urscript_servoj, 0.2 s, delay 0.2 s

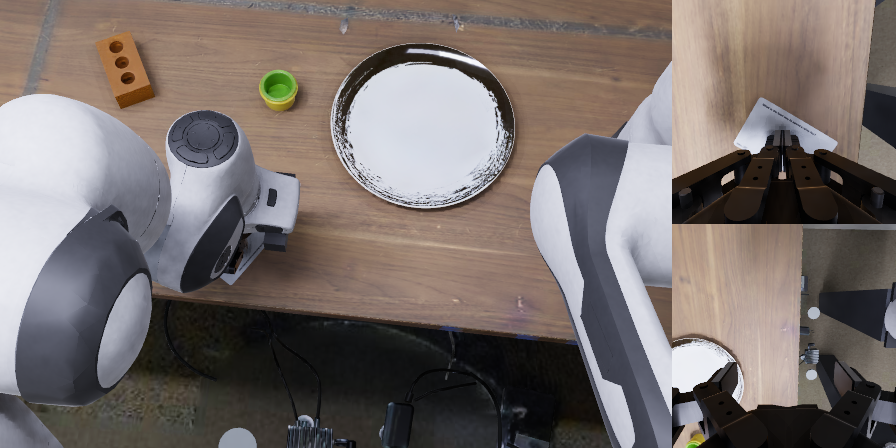R joints 0 -41 1 -153 1 112 46, 332 -240 310, 0 1 -100, -100 0 0, 85. L joints -5 10 -6 -159 6 169 29, 374 168 20, 1 0 -100, -100 2 -1, 1. Camera 13 0 1109, 35 3 -94, 10 -100 0
servoj([0.0063, -0.7114, 0.0167, -2.6622, 0.0151, 1.9531, 0.8013]) # right
rq_move(0) # right
servoj([-0.0880, 0.1665, -0.1103, -2.7692, 0.1079, 2.9436, 0.5077]) # left
rq_move(252) # left

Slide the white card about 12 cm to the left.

servoj([0.0597, 0.1517, -0.1048, -2.8166, 0.0760, 2.9685, 0.6909]) # left
rq_move(254) # left
